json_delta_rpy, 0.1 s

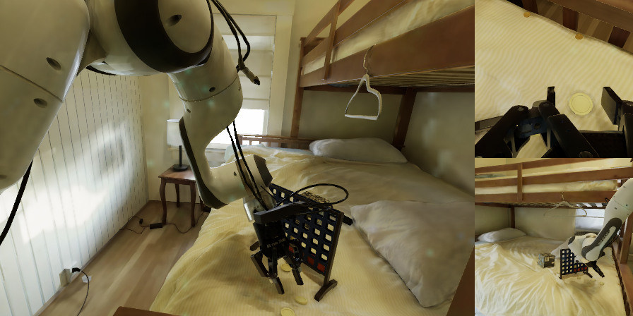R 494 -191 190, -34 -60 -72, -82 56 -8, 52. Camera 32 -293 640, 83 48 -28, 51 -86 4

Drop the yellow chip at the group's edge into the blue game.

{"arm": {"position": {"x": -2.8, "y": 0.0, "z": -7.1}, "rotation": {"roll": -0.8, "pitch": 1.8, "yaw": 1.5}}}
